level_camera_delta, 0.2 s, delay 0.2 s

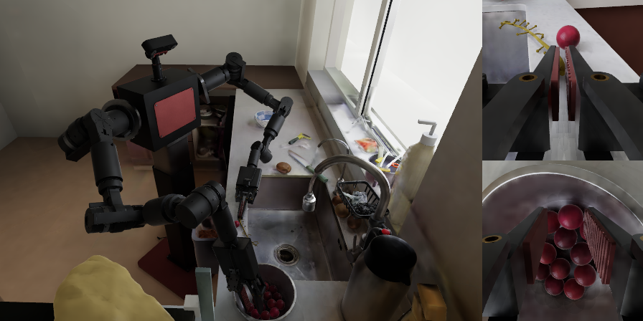R 33 767 425, 27 94 -20, -87 32 37, 31. L -1 808 811, -21 28 -94, -98 0 21, 4. Camera 824, 0 57 82, 100 0 0

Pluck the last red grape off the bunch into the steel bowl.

R496458534502497503502 L500500500500500500496
